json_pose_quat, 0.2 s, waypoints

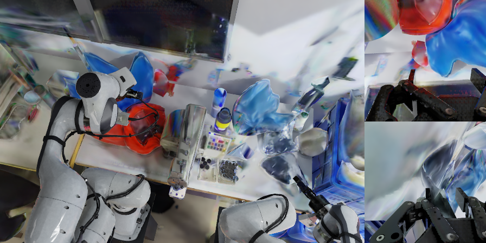R 258 -487 25, 76 52 -40, -2 62 78, 44. L 349 299 383, 50 0 -87, 3 100 2, 87. Camera -178 -31 1284, 44 9 -89, 21 -98 0
{"right": {"position": [0.258, -0.487, 0.025], "rotation": [0.381, 0.174, 0.817, 0.397], "gripper": 0.044}, "left": {"position": [0.349, 0.299, 0.383], "rotation": [0.260, 0.017, 0.966, 0.007], "gripper": 0.087}}

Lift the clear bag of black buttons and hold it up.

{"right": {"gripper": 0.003}}
